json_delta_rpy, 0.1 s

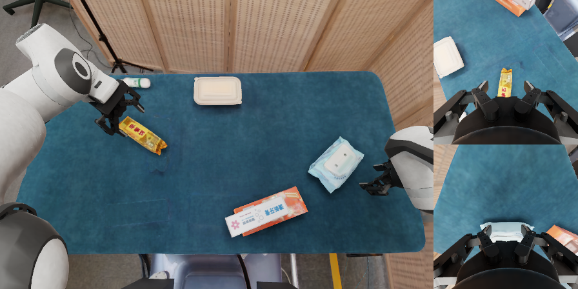R 437 -487 104, 18 18 -97, -73 68 -1, 72. L 571 264 182, -14 -35 -93, -89 45 -3, 85. Camera 242 -20 848, 36 3 -93, 3 -100 -2

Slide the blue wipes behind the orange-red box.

{"left": {"position": {"x": 7.8, "y": 12.1, "z": -18.2}, "rotation": {"roll": 0.3, "pitch": 0.1, "yaw": 0.0}}}
